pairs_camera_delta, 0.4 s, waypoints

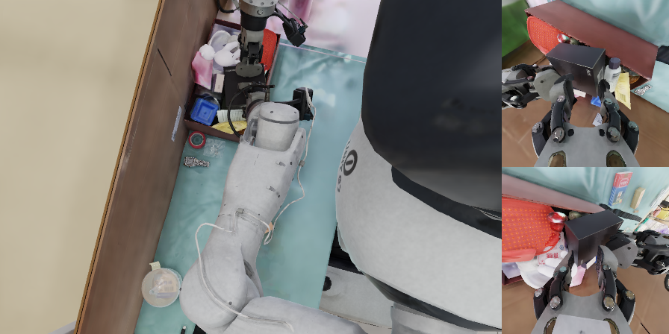R -10 -233 1037, -14 69 71, 16 73 -67, 42. L -6 -162 1028, -21 -42 88, -8 91 41, 41. Camera 1148, 0 -16 -99

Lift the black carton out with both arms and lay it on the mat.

R: position x=+2 y=+2 z=-42 rotation rx=-1.1 ry=+0.0 rz=-0.5 grip=-2 | L: position x=+2 y=-12 z=-43 rotation rx=+1.1 ry=+0.1 rz=+0.0 grip=-1
